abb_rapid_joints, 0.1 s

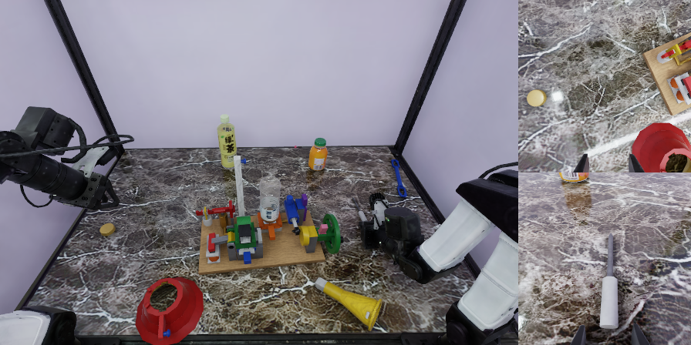R joints 22 98 12 55 13 6, 329 -321 15, 86 7 -51, 9 -100 1, 33. L joints -10 62 69 -69 8 4, 239 332 224, 42 -22 -88, -30 -95 9, 30. Camera -171 -6 653, 76 1 -65, 0 -100 -1
T_ROB_R: MoveAbsJ [21.6,98.1,12.0,55.2,12.7,6.0], vmax, fine, tool0;
T_ROB_R: g_MoveTo 33.4;
T_ROB_L: MoveAbsJ [-10.5,62.5,69.0,-68.6,7.6,4.3], vmax, fine, tool0;
T_ROB_L: g_MoveTo 30.3;

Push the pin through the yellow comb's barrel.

T_ROB_R: MoveAbsJ [21.5,97.8,12.3,55.3,12.8,6.2], vmax, fine, tool0;
T_ROB_R: g_MoveTo 33.7;
T_ROB_L: g_MoveTo 30.5;
